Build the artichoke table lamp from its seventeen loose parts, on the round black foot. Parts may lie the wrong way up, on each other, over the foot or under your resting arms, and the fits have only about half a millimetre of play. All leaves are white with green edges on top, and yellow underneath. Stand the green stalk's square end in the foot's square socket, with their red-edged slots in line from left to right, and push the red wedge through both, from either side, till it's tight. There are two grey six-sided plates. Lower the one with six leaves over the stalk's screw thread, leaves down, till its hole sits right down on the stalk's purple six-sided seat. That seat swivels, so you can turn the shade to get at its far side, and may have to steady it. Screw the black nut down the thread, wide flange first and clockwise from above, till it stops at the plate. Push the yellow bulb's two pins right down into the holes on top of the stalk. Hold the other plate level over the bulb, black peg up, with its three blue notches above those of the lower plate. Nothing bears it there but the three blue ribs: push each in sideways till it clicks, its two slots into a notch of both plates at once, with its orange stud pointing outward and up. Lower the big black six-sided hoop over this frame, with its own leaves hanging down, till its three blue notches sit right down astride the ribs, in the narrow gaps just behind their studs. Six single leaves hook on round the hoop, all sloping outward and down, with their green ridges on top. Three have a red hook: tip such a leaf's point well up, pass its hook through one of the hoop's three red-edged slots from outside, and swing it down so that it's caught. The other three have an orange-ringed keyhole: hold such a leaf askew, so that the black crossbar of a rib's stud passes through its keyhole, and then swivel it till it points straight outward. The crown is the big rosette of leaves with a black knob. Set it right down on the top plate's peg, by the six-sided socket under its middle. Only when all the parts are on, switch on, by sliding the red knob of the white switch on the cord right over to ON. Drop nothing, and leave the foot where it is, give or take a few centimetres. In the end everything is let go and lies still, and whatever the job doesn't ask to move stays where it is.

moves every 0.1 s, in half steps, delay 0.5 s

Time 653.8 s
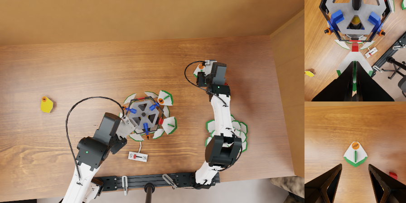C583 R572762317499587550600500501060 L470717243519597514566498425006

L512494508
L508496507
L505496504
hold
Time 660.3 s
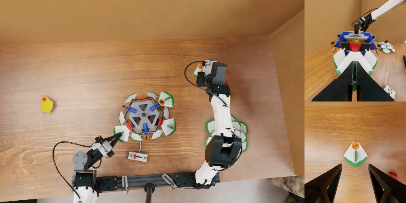C583 R572762317499587550600500501060 L470732243576515563564499423006

L513504488498472499496
L509504493498464499496
L511504493498462499496
L510502495499462497496
L508498496501462498496
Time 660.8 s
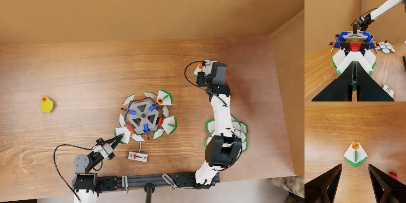C583 R572762317499587550600500501060 L471732241575515565565499424006

L505498498499464497496
L503498499499466497496
L495498502501474498496
L491498507501480498496
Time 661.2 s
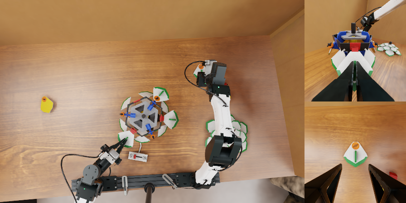C583 R572762317499587550600500501060 L475732237566515574575500434006

L489498509500486500522
L491498507500490500522
L491498507500492500515
L494498506
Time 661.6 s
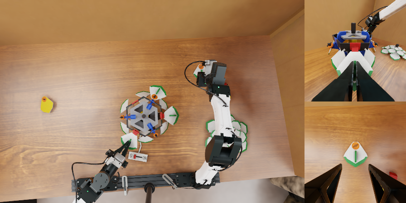C583 R572762317499587550600500501060 L479733234555515582583499445006

L494498504
L494498504
L494498504
L494500504
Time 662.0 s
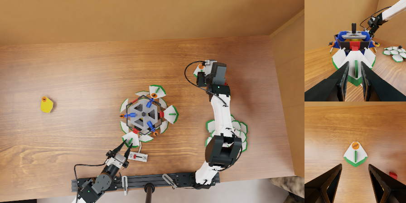C583 R572762317499587550600500501060 L478732235552515584585498447026

L494498504
L494500504
L493488502
L490478499
L487456494
L489426490506496496500
L486402487509496493500
L484396486509494493500
L486420491508494494500
